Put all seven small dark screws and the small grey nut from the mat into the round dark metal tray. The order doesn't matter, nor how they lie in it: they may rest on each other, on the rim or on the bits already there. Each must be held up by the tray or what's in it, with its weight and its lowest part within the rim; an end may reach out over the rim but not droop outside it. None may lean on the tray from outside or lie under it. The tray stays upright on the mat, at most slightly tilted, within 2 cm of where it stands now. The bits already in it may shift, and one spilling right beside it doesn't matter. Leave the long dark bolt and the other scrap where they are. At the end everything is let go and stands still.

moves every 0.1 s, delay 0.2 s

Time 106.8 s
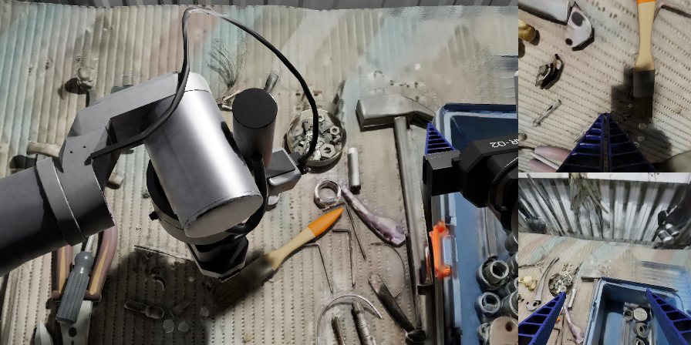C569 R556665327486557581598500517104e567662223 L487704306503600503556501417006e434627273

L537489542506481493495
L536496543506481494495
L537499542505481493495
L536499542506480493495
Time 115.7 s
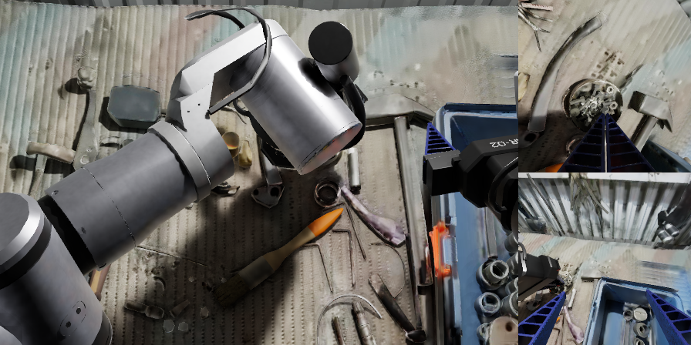C569 R556665327486557581598500517104e567662223 L521705340518593533578466553008e461625274

L501486500
L498473496500500499539
L497463491500500499538
L494462485500500500525e471488507
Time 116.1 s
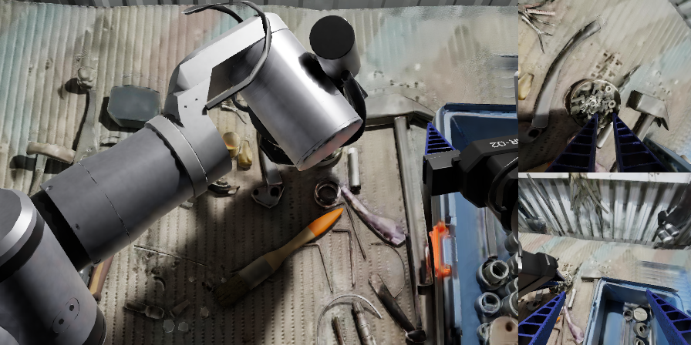C569 R556665327486557581598500517104e567662223 L521700339518593533577466554035e457624276

L493465478500501500506e471489505
L491474480
L494481482
L497490490
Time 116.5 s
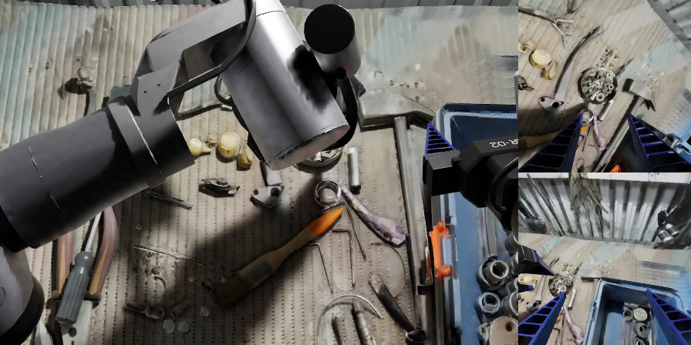C569 R556665327486557581598500517104e567662223 L517686333518593533577466554059e448620278

L500496497
hold
hold
hold
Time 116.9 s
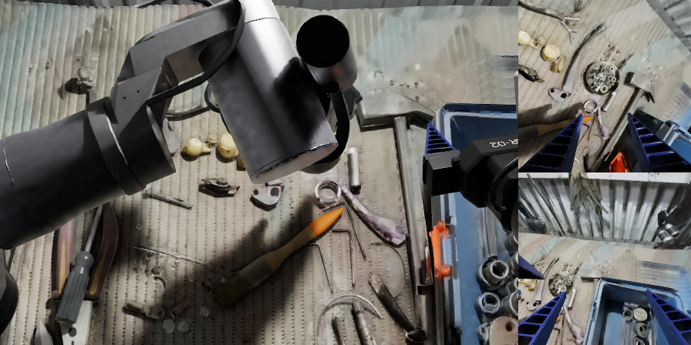C569 R556665327486557581598500517104e567662223 L516684330518593533578466553059e445620278

hold
hold
hold
hold
